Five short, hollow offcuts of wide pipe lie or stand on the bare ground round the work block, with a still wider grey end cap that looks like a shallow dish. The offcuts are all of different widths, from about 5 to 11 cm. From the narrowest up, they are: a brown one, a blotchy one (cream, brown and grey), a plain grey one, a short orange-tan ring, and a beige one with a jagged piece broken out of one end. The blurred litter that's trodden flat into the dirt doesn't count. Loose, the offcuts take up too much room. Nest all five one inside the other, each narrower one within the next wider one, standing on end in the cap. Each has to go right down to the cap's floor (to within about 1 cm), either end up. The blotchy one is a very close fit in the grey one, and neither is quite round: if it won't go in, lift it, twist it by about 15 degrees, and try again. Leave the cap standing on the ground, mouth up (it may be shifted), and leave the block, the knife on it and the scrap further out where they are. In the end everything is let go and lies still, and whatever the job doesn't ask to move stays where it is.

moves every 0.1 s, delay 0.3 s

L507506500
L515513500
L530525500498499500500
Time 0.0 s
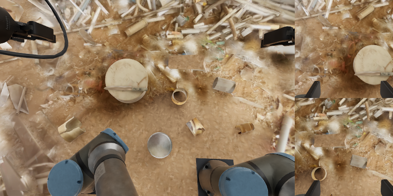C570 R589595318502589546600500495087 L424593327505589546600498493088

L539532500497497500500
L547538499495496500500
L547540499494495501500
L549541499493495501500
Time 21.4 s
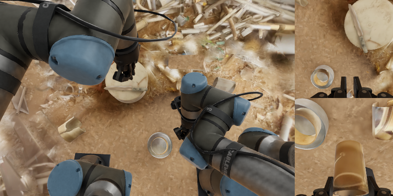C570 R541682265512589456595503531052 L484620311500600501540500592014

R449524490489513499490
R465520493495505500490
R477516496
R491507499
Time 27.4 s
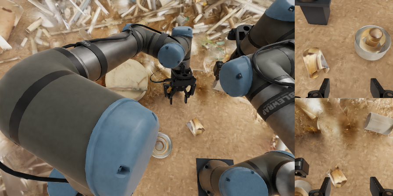C570 R575645318500600500600500498061 L535683305507579439401500489070

L529547491496486498500
L519535492498495500500
L512525493
L505511497
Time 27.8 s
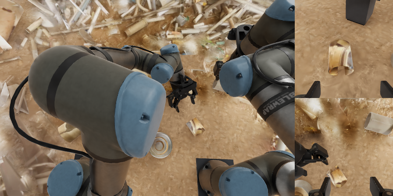C570 R575645318499600500600501498061 L547700303532571438411500454088

L503505499
hold
hold
hold
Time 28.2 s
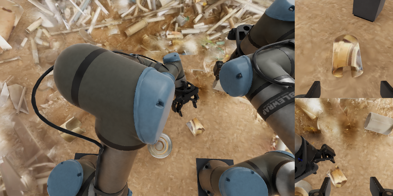C570 R575645318499600500600501498061 L552709301534571438413499451088

L502504497501499500500
L504507493
L508514486500498500500
L510518482
L511522480
L511521481
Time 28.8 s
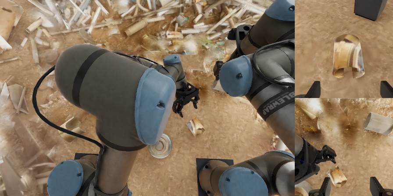C570 R575645318499600500600501498061 L553711299535571439413500450088

L510520483
L509518484
L505513489
L504509492
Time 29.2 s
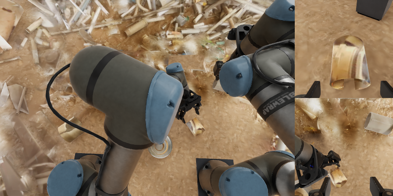C570 R575645318499600500600501498061 L557718293536571439414500449088

L501504496500499500460
L500502497500499500460
L499500499500500500460
L500499501500500500460
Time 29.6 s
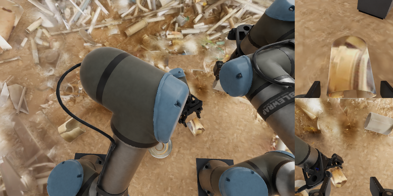C570 R575645318499600500600501498061 L559722289536571439414500449087

L500499501501500500460
L500499501501500500460
L500500500500500500460
hold
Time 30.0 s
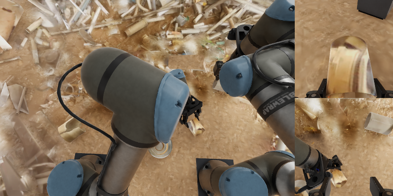C570 R575645318499600500600501498061 L559722289536571439414500449066

hold
L498490499
L497480498
L490461494501500501490
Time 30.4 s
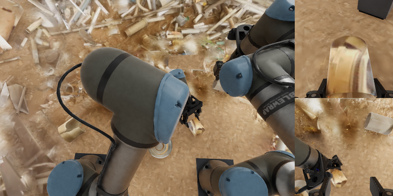C570 R575645318499600500600501498061 L559722289536571439414500449066

L485449491
L477443487508503505490
L473447485514506508490
L470456483523509512490
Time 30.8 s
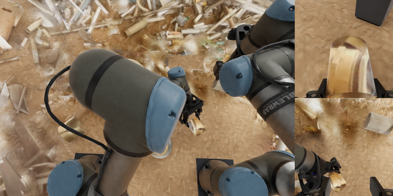C570 R575645318499600500600501498061 L557713287535572440414500449066

L470462482526510513490
L471470483529511514490
L471474484530512514490
L471480485531512513490
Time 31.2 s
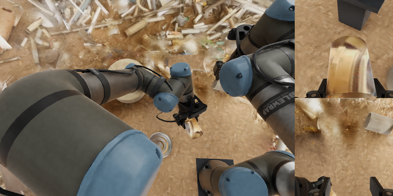C570 R575645318499600500600501498061 L546693281520588457410500457066

L472482485532512511490
L472487485533512510490
L473489485533512509490
L473493485533512508490
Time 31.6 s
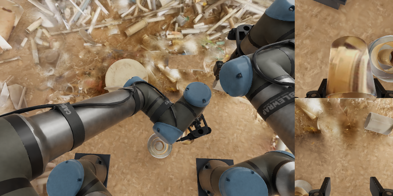C570 R575645318499600500600501498061 L535685276501600493404499471066

L473495485533511507490
L473500484532511505490
L473503484532511504490
L473510484526510503490
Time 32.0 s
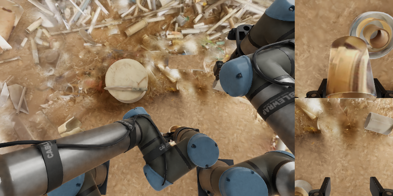C570 R575645318499600500600501498061 L525682271493593536401498486066

L473513484522508502490
L479516488512504501490
L485516492505502501490
L493510497
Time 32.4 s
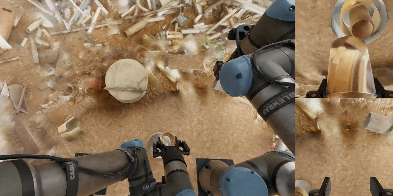C570 R575645318499600500600501498061 L516684265497575566400498497066

L497505498
hold
hold
L498503498499500499490
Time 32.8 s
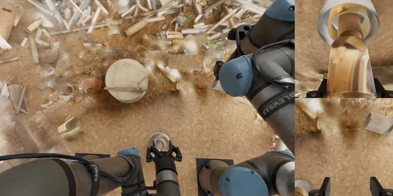C570 R575645318499600500600501498061 L512688263497572570400497499066

L496505496498500498490
L496513497
L497519499
L498525501
L498525501
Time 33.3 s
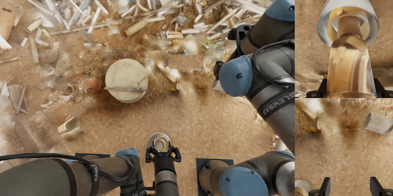C570 R575645318499600500600501498061 L511689262499573569400499499066

L498526501
L499526500
L499525500
L499524501
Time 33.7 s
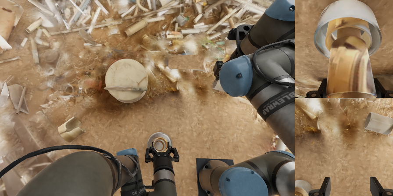C570 R575645318499600500600501498061 L511699263499573569400499499066

L499522501
L499520501
L500514501
L500509501
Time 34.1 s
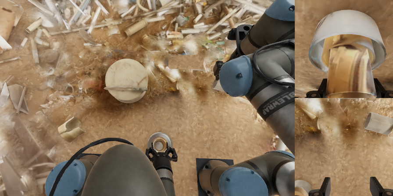C570 R575645318499600500600501498061 L511706263499573569400499499066

L500504501500500500514
L500502500500500501509
L500500500500499500509
L500500500500499500505
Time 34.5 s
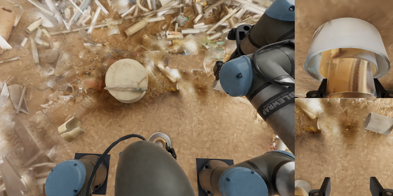C570 R575645318499600500600501498061 L510711263499573569400499499066

hold
hold
hold
R501506504501502500500 L501489500
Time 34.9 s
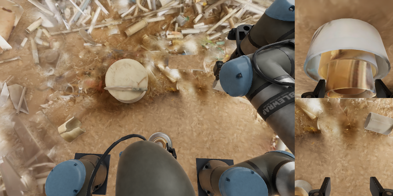C570 R575645318499600500600501498061 L510711263498573568400499498075

R502513508501504500500 L501479500
R505521513505513499500 L489462505499499500500
R506525516508521498500 L477455510498498500500
R507527517511527497500 L463453518493491500500
R506526518510528497500 L459458522489485500500
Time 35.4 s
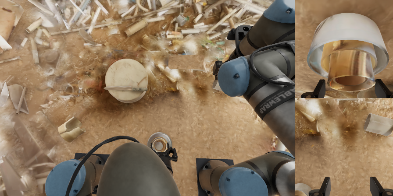C570 R575648320499600502600501494061 L511707263498573568400499498075

R506525517510529496500 L455464523485479500500
R506524517510530495500 L456468521484478499500
R506524515510529494500 L458473518483477498500
R506524515510529493500 L459475517483476496500
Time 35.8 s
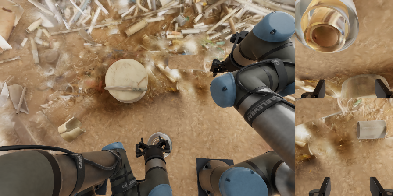C570 R578658328507599515591500458061 L496689271487581558402497483075

R506524515509529492500 L460479515484476495500
R506524515508529491500 L461481513484476494500
R506524515506529491500 L462484511484476493500
R506525515506529490500 L463485509484476492500
